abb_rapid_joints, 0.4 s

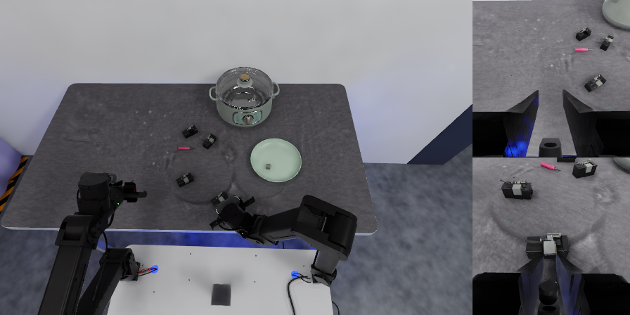R joints 65 100 32 27 25 20, 227 9 32, 68 44 -59, 55 -83 1, 15. L joints -1 35 39 -44 -1 -1, 226 302 187, 77 0 -64, 0 -100 0, 32. Camera -122 -44 926, 52 1 -86, 1 -100 -1
T_ROB_R: MoveAbsJ [65.3,99.8,31.8,27.3,25.2,19.7], vmax, fine, tool0;
T_ROB_R: g_MoveTo 15.4;
T_ROB_L: MoveAbsJ [-1.4,34.8,38.7,-43.7,-0.6,-0.8], vmax, fine, tool0;
T_ROB_L: g_MoveTo 31.7;

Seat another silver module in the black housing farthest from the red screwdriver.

T_ROB_R: MoveAbsJ [65.3,99.8,31.7,27.3,25.2,19.7], vmax, fine, tool0;
T_ROB_R: g_MoveTo 32.2;
T_ROB_L: g_MoveTo 32.1;
